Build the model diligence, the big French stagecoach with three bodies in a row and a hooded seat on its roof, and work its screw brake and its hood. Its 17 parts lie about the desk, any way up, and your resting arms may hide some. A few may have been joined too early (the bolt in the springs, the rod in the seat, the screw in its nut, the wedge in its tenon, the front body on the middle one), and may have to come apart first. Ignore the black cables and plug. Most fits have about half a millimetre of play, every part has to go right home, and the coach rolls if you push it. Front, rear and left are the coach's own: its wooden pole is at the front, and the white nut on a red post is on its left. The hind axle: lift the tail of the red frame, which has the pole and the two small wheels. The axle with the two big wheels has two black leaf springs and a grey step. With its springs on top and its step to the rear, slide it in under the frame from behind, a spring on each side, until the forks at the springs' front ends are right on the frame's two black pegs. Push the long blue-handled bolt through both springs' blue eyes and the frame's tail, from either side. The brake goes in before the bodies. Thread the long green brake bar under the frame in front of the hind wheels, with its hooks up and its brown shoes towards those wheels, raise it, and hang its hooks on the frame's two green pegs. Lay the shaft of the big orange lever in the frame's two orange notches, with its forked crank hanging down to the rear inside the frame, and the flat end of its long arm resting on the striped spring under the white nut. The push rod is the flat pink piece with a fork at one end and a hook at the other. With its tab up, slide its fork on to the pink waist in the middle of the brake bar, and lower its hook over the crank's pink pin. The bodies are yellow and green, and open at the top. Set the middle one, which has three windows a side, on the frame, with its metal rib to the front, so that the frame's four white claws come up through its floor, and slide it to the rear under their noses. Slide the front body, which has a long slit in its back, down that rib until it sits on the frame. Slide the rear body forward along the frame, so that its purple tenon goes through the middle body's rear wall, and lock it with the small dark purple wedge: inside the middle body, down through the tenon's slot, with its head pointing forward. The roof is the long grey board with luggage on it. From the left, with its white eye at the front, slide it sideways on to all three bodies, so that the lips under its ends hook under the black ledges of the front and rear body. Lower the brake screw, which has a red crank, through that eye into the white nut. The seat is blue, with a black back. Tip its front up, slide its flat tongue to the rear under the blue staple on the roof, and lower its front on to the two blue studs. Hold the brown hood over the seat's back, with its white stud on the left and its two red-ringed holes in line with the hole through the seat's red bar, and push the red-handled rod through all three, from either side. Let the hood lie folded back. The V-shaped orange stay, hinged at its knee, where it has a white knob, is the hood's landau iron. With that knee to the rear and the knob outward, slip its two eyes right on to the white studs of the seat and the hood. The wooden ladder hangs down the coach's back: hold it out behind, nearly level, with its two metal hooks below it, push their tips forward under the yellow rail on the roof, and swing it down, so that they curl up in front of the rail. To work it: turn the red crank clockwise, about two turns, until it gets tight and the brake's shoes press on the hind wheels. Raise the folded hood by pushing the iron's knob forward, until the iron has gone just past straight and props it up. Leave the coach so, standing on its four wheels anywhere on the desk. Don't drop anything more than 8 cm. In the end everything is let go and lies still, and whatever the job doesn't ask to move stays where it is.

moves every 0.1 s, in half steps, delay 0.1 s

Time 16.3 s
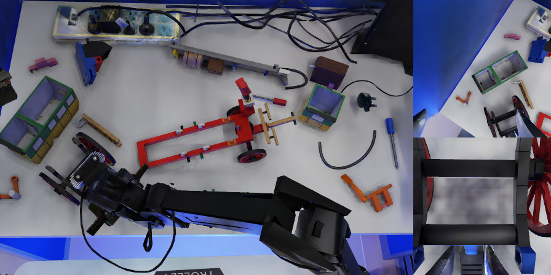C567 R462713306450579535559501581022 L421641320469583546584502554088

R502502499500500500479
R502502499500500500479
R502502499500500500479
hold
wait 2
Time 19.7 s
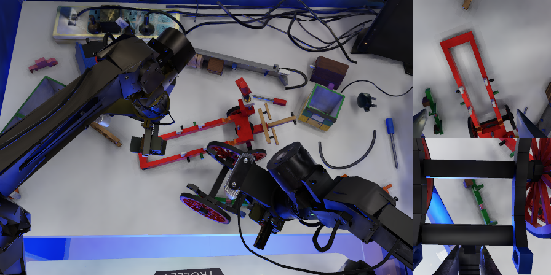C567 R539686295462590520545499589022 L494683332508599510508490599088

R570498503497488497490 L563530505491478484500
R568500504497486497490 L563530505490478482500
R567500506497486497490 L560530504492478482500
R565500507497486497490 L562528504493478483500
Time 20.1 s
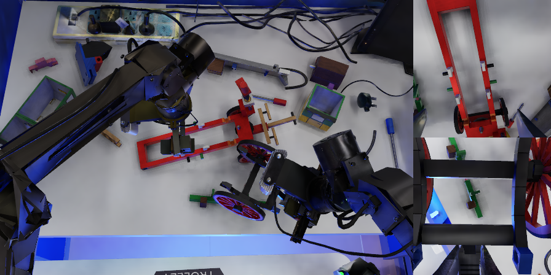C567 R554687297466592517542500591022 L505689334517598507494494600088

R564500511497486499490 L564528503493478483500
R563500514497486499490 L564530503490478482500
R562502516500484500490 L539516503492484488500
R562502516500486500490 L516504499496492495500
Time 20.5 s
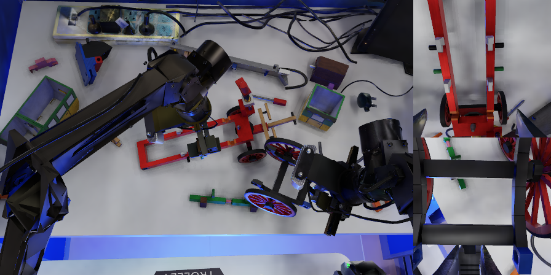C567 R569689300469594513539500592022 L516695336525597506482499598088

R562504518500486500490 L503496495
R561504521498486501490 L503496495
R559506521498488501490 L500496494
R555506521500490500490 L500496494
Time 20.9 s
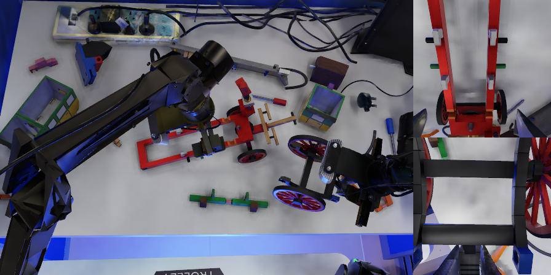C567 R583691304470595510534501594022 L516695336526596506480499598088

R535502512500492500490 L500498494
R531502511500492500490 L499498496
R529502512500494500490
R528502510
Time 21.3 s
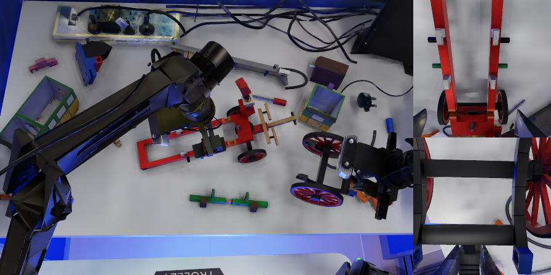C567 R590693306471595509531501595022 L516695335525597506480499598088

R522500510500496500490
R517500507
R514498506
R512498505500496500490
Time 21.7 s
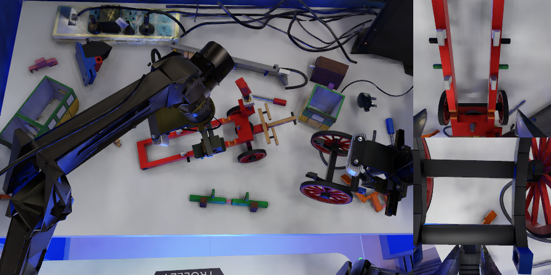C567 R595694308472596508530501595022 L516695335525597506480499598088

R510498505
R510498505
R512498505
R505498503
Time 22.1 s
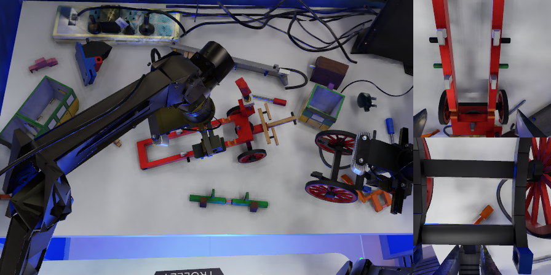C567 R598694309473596508529500596022 L516695335526597506480499598088

hold
R496496501
R496496501
R496494501
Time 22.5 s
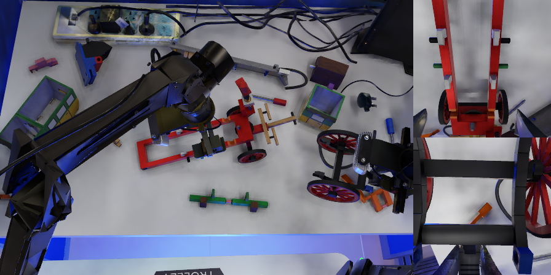C567 R598694309473596508529500596022 L516695335526597506480499598088

R496496499
R496498499
hold
hold
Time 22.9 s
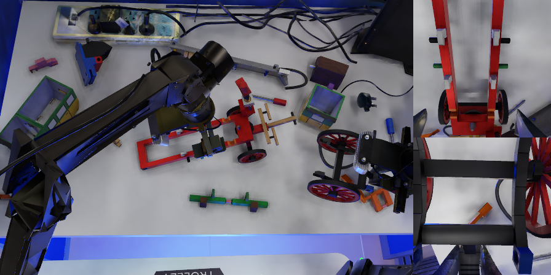C567 R598694309473596508529501596022 L516695335526597506480499598088

hold
hold
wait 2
L504514499
L510528499
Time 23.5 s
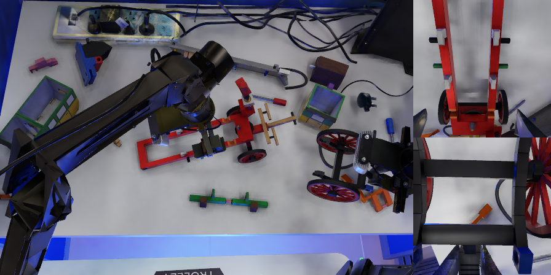C567 R598694309472596508529501596022 L516695335526596506480499598088

L510524499
L511526501
L510532499498502501500
L508536500
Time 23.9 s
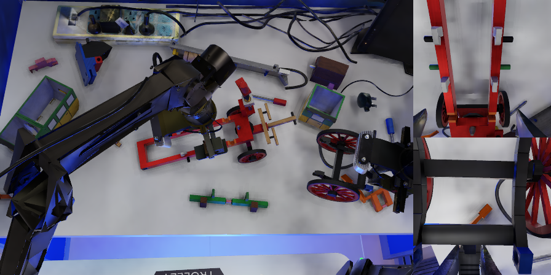C567 R598694309472596508529501596022 L518698336526596506480499598088

L508526498
L506522498
L508522498
L508526500
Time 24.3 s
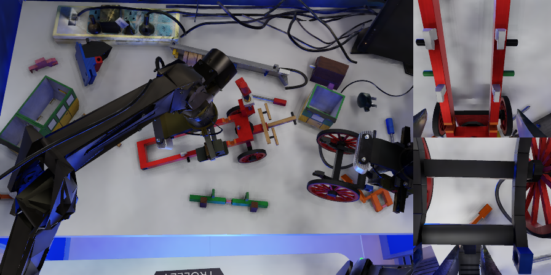C567 R598694309472596508529501596022 L518701336526596506481499598088

L508528500
L506528498
L504520499
L504514499
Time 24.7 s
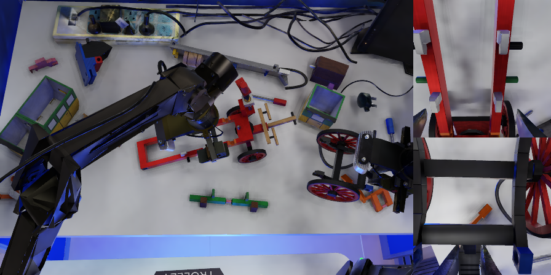C567 R598694309472596508529501596022 L519704336526596506481500598088

L503512497
L503512497
L503510497
L501508497
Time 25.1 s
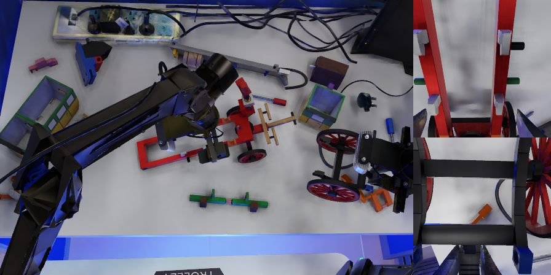C567 R598694309472596508529501596022 L519704336526596505481500598088

L500506500
hold
hold
hold
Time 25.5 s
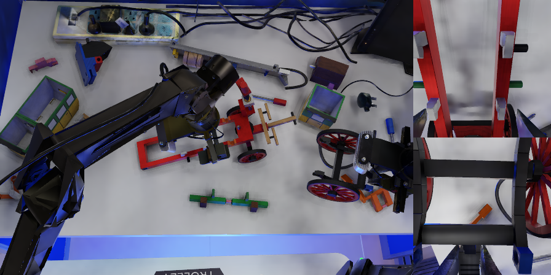C567 R598694309472596508529501596022 L519705336526596505481500598088

hold
L500500500500500500460
L500500500500500500460
L500500500500500500460
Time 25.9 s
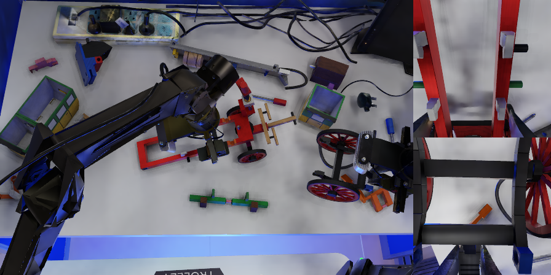C567 R598694309472596508529501596022 L519705335526596505481500598063

L500500500500498500460
L500500500500498500460
L500500500500498500460
hold
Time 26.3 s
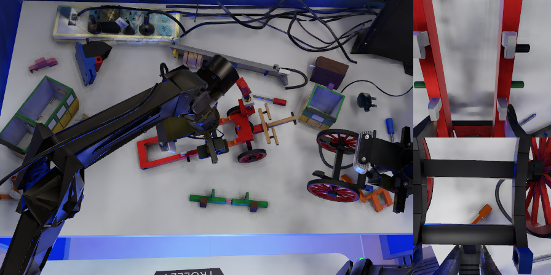C567 R598694309472596508529501596022 L520705335526596505481500598064

hold
hold
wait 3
L498470501
L498440501
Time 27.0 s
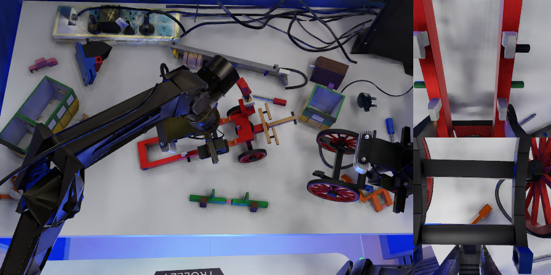C567 R598694309472596508529501596022 L519705335525597505480501598064

L498432501504516501490
L503436503510530499490
L501454502513540500490
L499464503513546502490
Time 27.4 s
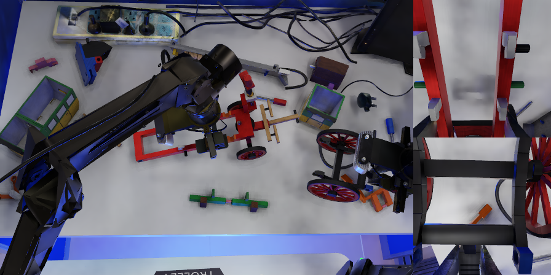C567 R598694309472596508529501596022 L518696335523597504491498600064

L499470503513548502490
L499472504515548502490
L499476504513548502490
L501476504513550502490
